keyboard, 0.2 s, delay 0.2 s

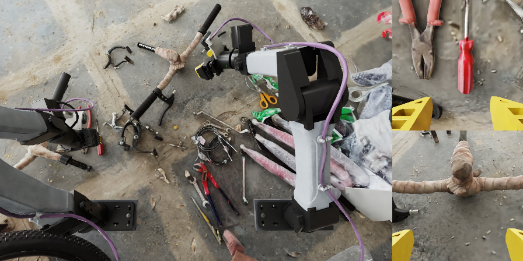R 30 650 443, -72 60 36, 52 11 85, 78. L -392 709 145, -4 100 7, 97 3 24, 47. Camera 799, 0 97 26, 100 0 0

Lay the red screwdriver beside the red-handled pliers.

L> d1 f2
